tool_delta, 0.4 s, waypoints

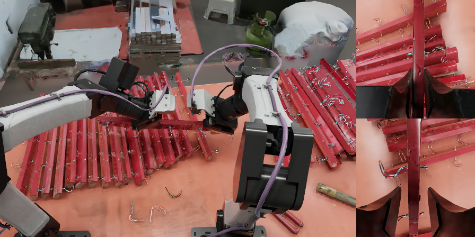R 103 617 475, -57 79 22, 0 -26 96, 41. L -55 604 473, 74 65 17, -1 26 -96, 15. Camera 764, 0 78 63, 100 0 0

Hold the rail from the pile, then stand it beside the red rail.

R525490452481497494507 L505491502506506494485
